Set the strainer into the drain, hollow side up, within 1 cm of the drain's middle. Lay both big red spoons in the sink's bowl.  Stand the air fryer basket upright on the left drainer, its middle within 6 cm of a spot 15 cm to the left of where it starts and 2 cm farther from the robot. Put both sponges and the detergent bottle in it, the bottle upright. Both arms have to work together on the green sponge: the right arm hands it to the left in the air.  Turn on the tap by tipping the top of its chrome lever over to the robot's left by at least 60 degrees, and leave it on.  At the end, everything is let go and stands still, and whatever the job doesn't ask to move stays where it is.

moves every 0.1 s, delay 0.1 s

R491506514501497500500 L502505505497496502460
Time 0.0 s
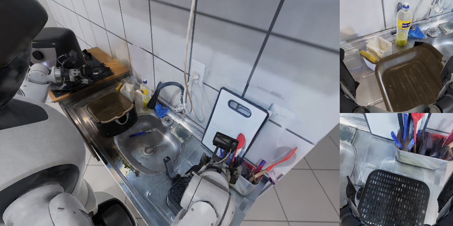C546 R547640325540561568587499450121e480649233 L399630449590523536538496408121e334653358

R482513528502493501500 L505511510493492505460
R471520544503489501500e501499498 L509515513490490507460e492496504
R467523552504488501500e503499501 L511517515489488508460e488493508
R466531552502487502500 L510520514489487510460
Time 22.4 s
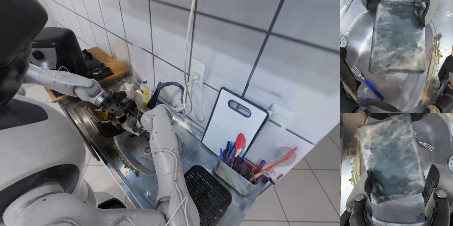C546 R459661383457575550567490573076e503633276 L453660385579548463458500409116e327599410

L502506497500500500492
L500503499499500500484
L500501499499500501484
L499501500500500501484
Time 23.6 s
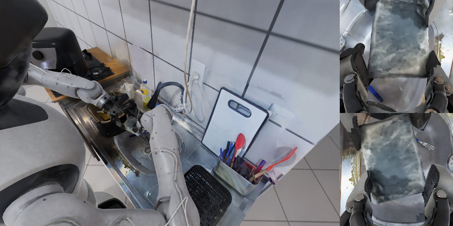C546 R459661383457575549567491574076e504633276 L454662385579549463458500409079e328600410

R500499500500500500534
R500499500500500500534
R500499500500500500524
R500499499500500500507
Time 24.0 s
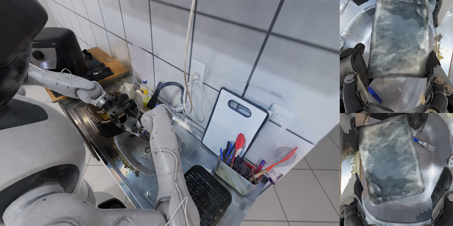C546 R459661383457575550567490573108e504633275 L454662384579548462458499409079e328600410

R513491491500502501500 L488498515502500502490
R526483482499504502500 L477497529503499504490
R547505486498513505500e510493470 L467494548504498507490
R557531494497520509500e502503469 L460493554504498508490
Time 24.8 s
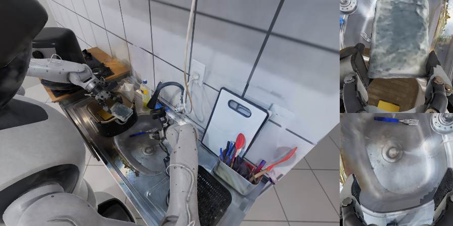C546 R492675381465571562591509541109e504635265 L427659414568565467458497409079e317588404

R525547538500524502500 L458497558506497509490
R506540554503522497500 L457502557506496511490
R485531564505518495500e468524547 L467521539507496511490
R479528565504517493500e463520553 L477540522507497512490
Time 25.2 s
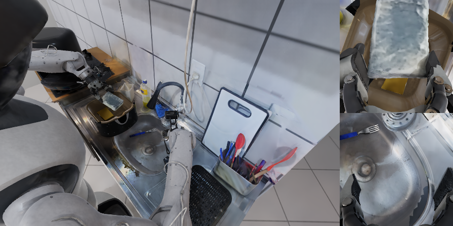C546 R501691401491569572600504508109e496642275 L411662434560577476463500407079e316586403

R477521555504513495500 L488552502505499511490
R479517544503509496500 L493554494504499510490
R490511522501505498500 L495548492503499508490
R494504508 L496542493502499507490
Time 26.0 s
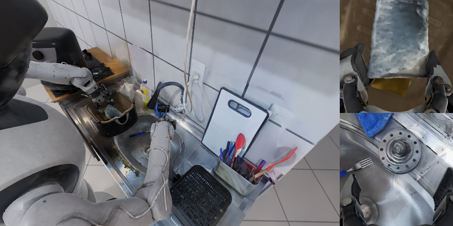C546 R495697419507565576600498493109e485646290 L407690433546587483465501406082e320593406

L499503501500500501512e499505499
L498502501
hold
hold
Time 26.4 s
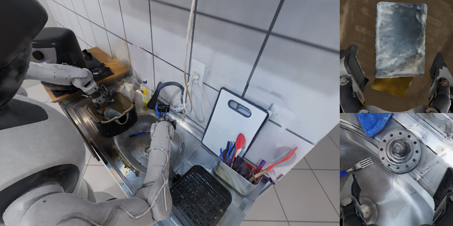C546 R495697419507565576600498493109e485646290 L407691433546587483465500406093e320593406

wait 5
R501504506 L500482500498500496500
R502506513 L501463499497500491500
R502507521 L505443498495499483500
R502506526500501500500 L508434493491500478500
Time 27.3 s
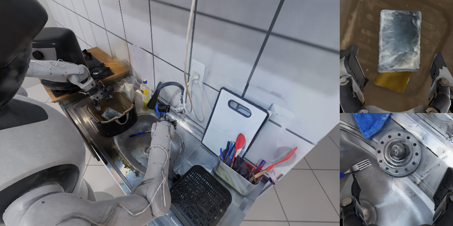C546 R496700421507565575600498493109e483645293 L408680432554582480465500406093e318589404

R501506521 L512434488489500474500
R500503516 L517437484488499470500
R500501510500500499492 L522454467487500470517
R500499506500500499492 L528469455488500471517
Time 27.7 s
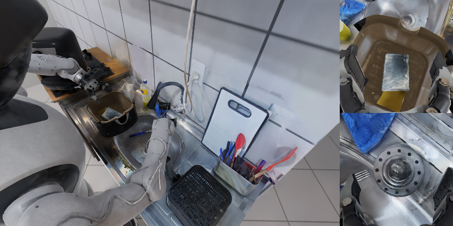C546 R496703428508566575600497492107e480641302 L417649425585544470466500406099e313582400

R500498504501500500484 L532488441488501475511
R501499502501500500484 L533499436488501478500
R500499501500500500484 L534503433488502478500
R500499501500500500484 L534503434489502478500
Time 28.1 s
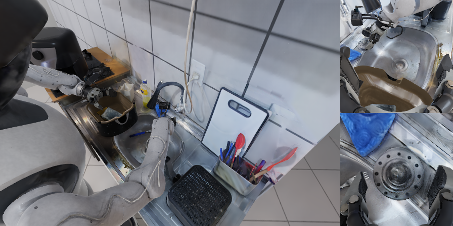C546 R496703429508565575600497492087e479640303 L431644403594506466466500406110e316588402

R500498501500500500484 L528503445491502482500
R500499501500500500484 L521502457492502486500
R501492494499501501484 L511501478496501493500e505525499
R501485488498501501484 L503502491e499511496
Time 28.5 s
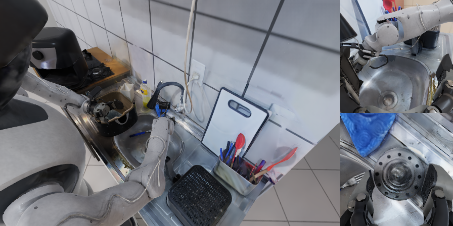C546 R496702428508566574600497491071e481641300 L440644386592484464464499407110e321600405

R505491464495503501492 L500500500
R508502442492505502492
R499499433494505507492
R488488437497505512490
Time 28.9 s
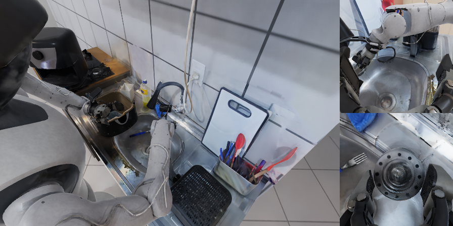C546 R497699410509573568599501486071e485646287 L440644386592484465464498407110e321602405

R471471453504503517490
R461462466509503521490e488519454
R456457472511503523490e480519460
R455457473512503525490
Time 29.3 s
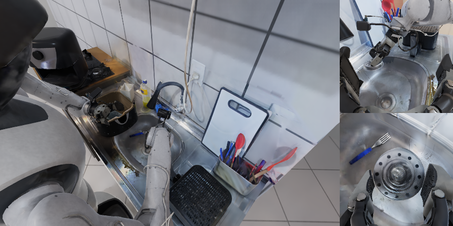C546 R483684395492567574594530483071e484653268 L440644386592484465464498407110e321602405

R459459477512504528490
R463461481512505530490
R470465486511506531490
R474468489511506532490
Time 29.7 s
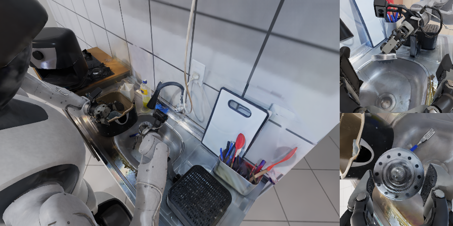C546 R468669388474549583575564485071e475658258 L440644386592484465464498407110e321602405

R480471493510506532490
R482473495510506532490
R483473496510506532490
R483474496510506533490
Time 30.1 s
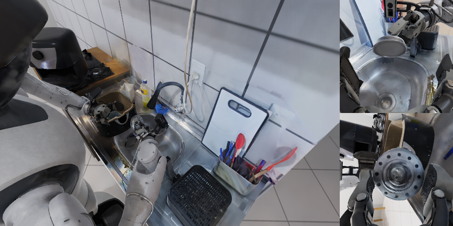C546 R459654386464519591532594493071e458663253 L440644386592484465464498407110e321602405

R486478497508505527490
R489483497506504521490
R495491498503503511490
R498498499501501504490e488500501
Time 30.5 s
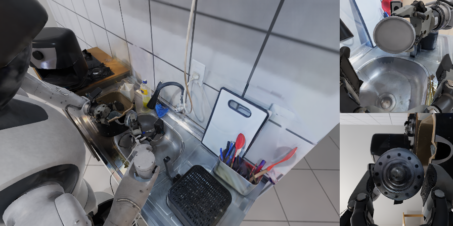C546 R455647385466501594503600500071e445664252 L440644386592484465464499407110e321602405

hold
hold
hold
hold
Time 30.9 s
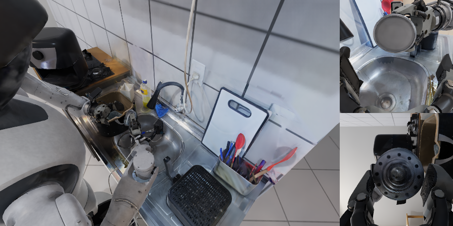C546 R455647385466501594502600500071e443664252 L440644386592484465464499407110e322603405

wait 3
L510500496
L521499492
L532497488
L537496486
L531496488
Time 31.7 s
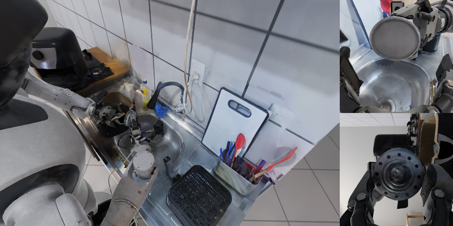C546 R455647385466501594502600500071e443664252 L451645382592485465464498407110e325609406

L524496492499499499500
L514498497500499499492
L506498500500499499492
L502500503500499500484
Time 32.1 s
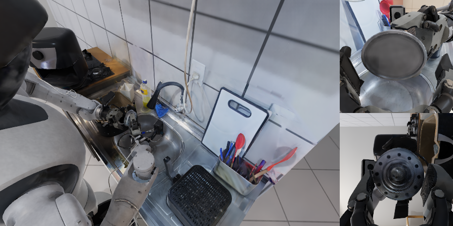C546 R455647385466501594502600500071e443664252 L457644379592484465464498407103e329614406

L501500502500499500484
L501500502500500500484
L500499502500500500484
L500499500500500500484
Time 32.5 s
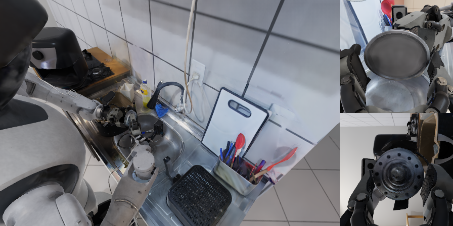C546 R455647385466501594502600500071e443664252 L457644380593484466465498406085e329614406

L500499499500500500484
L500499499500500500492
R501500500500500500538 L500499499500500500492
R501500500500500500538 L500499499500500500492
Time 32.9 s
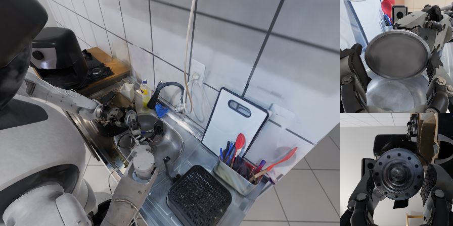C546 R455647385466501594502600500079e443664252 L457644379593484466465498406085e329614406

R501500500500500500528
R501499499500500500509
R518499492500500499500
R534499486
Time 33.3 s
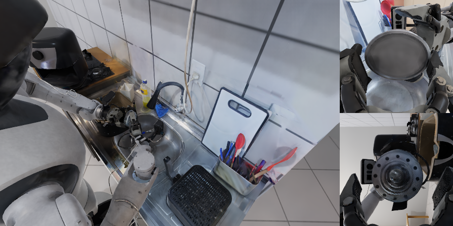C546 R456646383466500594502600500107e446664251 L457644379592484465465498406085e329614406

R550492476498503488492
R555485468497504479492
R555476463497505471484 L501510499504499509490
R553475462496505467484 L501519496507497518490
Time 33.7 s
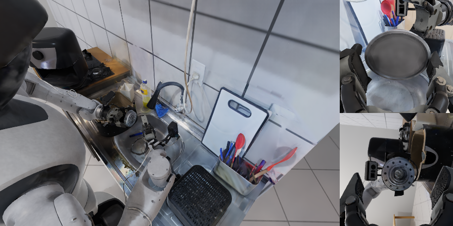C546 R477642372472511595526597497096e457661245 L458646380594491466466498406085e328612406

R551472461496505465484 L502522492509496524490
R553472461496505465484 L502526490511496529490
R556478464497505467484 L503527490512496531490
R559483466497506468487e522483481 L505526492512496530490
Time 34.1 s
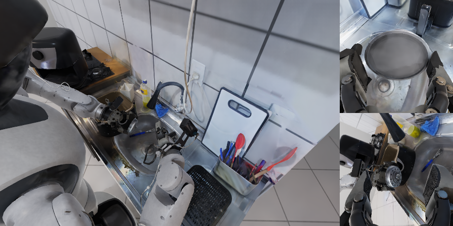C546 R499632358486524596567574491073e471655236 L459661378590536476474499403085e329609408

R563495471497506472493e516487486 L508529494510496530490
R566501475498506475500 L511533498509496530490
R568509478499506477500 L516539506508496531490e558539503
R567511481500505479500 L519545512507495532490e569538498
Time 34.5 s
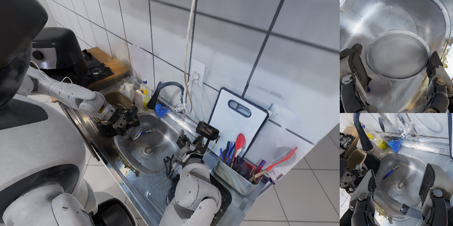C546 R525632348504527596589543485066e477650231 L461680379563576489481501402084e345617410

R567514482500505480500 L523548520506494531490
R568513482500506480500 L525552523505494532490
R567513482500506481500 L521545521504495526490
R567513482500505480500 L517535516504497520490
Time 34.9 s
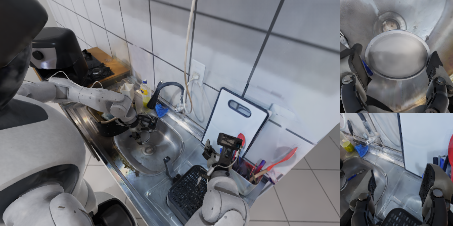C546 R552637342518523596597515479066e482648232 L468701388525597498489501401084e371627408

R554511486500504484500 L509519508502498511490
R542509489500503489500 L505505501500500503490
R522504495500502495500
R507501499 Le502495503
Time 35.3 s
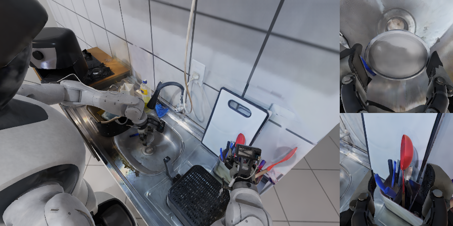C546 R569640338525519595597498475066e486647236 L470706391516599500491501400084e382627406

Le502495503
R499500502
hold
hold
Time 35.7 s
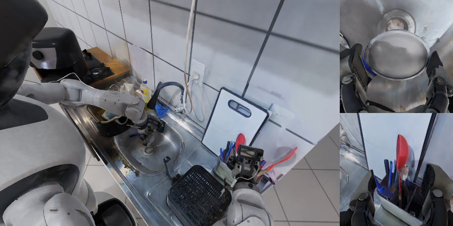C546 R570640338526519595597498474066e487647236 L470706391516599499490501400084e382626406

hold
hold
hold
hold
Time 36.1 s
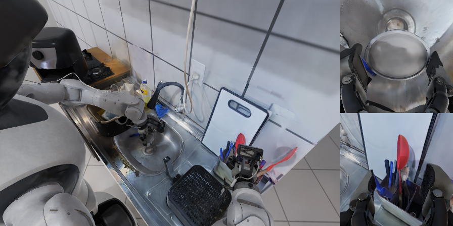C546 R569640338526519595597498474066e487647237 L470706390516599499490501401084e382627406

R504501508 L499512501
R509503516 L499524501
R511504524 L497538499
R512504528 L498545498
R510505529e514494518 L497543498
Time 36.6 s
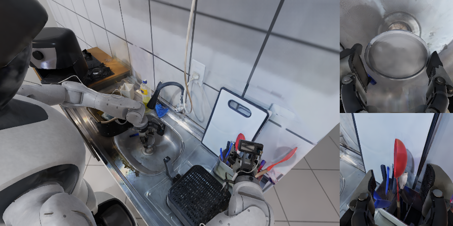C546 R573643346526520595597498474066e490646243 L470719392517599500490501400084e383630403

R508505528e513494516 L497537498
R506505520 L499524498
R504502516 L499516498
R502501509500499500492 L501508497
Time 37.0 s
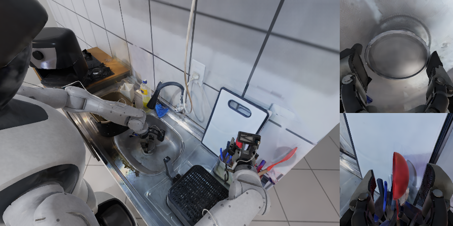C546 R576645355526519595597498474066e494645249 L469729392516599500491501400084e385633400

R501500505500499500492 L500505497
R501499501501500499484 L500503497500500500519
R500500501501500500484 L500503498500500500519
R499501500500500500484e503496494 L500503497500500500515
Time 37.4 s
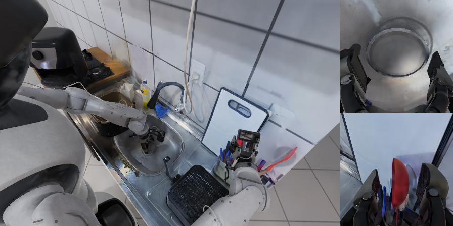C546 R576645356525518595597497475048e495645250 L469731392516599500491501400099e386634399

R500501499500500500484e503496494 L500502497
R500500498499500500484 L499491496
R499500499500500500484 L499481497501501499500
R500488503500500500484 L490467491508502490492
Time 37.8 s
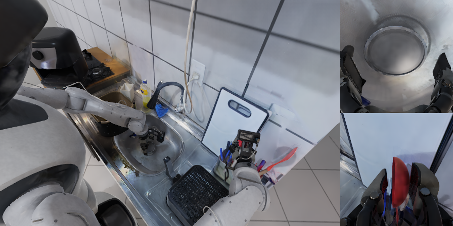C546 R576645356525519595597498475026e496644249 L469728391516599500491502400102e381633401

R501478505500500500484 L479459485515502482492
R502462509501500499485 L466451483507508489484e445489520
R503455509501500499492 L464443489498512498484e453480519
R503451510501499499492 L470435504497511499484
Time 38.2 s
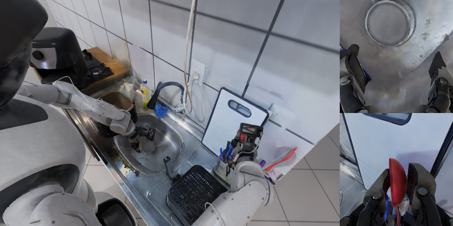C546 R576634359525519595597499474024e498641251 L458708387530595509484514402084e365627408

R503451510500500499492 L470434503497511498484
R501446508 L469435504498511498484
R498441506 L469435504498512499484
R496433502 L469435504498512499484
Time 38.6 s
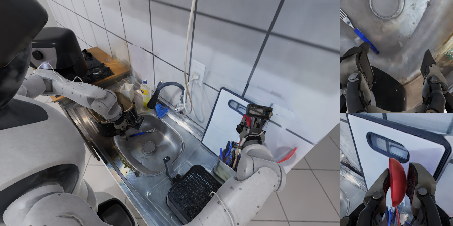C546 R577615362525520595597499474024e504636256 L444683386531595498467509406062e348614413

R494429498 L470435506499511499489
R494437497 L461445513499512498494
R496451498 L454454520499512497500
R498475499 L446478532500510497500
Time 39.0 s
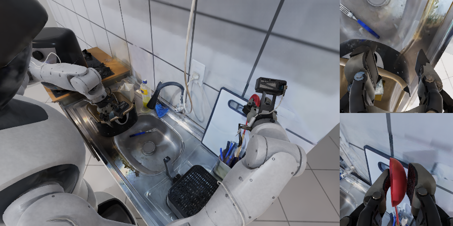C546 R575593361526520595597498474023e509629259 L428661389532594488451506413051e330597410

R499489499 L444497538500510496500
L439514541500508497500
L440521542500506498500
L440524540499506499500
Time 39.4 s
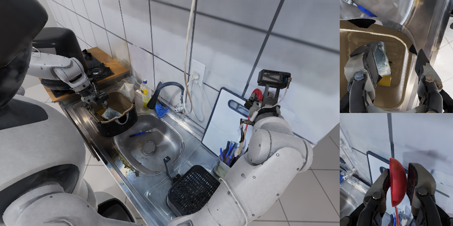C546 R575590361526519595597498474023e510627259 L406663404538591484438511422051e311579397

L441524539499507498500e490474481
L451519532499505498500e497480490
L457517526499505500500
L476510515
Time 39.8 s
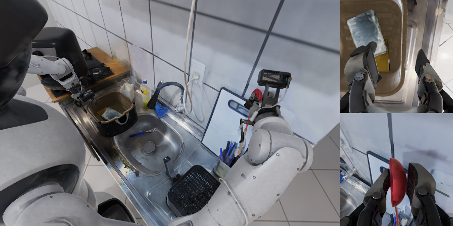C546 R575590361526519595597498474023e510627259 L387670416539590479432513428051e307571390

L493504504
hold
hold
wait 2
R486500489496498499477 L503513495500501500500
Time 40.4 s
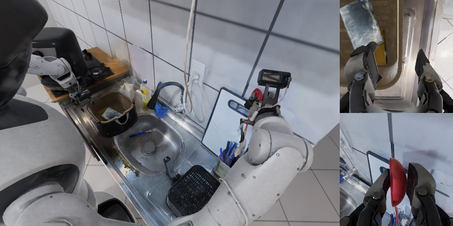C546 R575590361526519595597498474023e510627257 L385671417539590479432513428051e308572391

R471501477493495498490 L506525492
R459500464489494497490 L510536488
R452502457486493496490 L513540488499502500500
R447503457485492495490 L511533489
